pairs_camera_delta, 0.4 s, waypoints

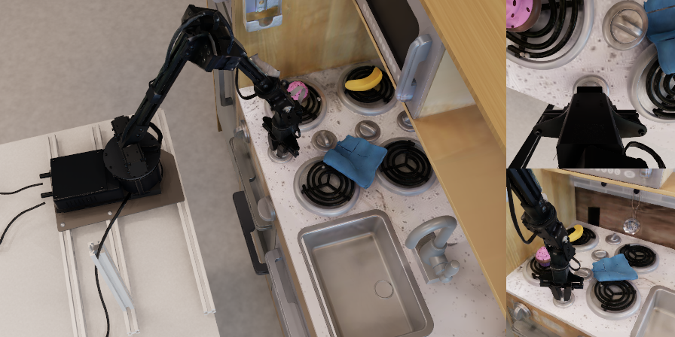R 54 -43 1314, -1 49 87, 66 66 -37, 11. Camera 1148, 0 -49 -87

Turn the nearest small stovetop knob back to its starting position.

position x=+1 y=-5 z=-4 rotation rx=+0.1 ry=+4.8 rz=+8.0 grip=+11
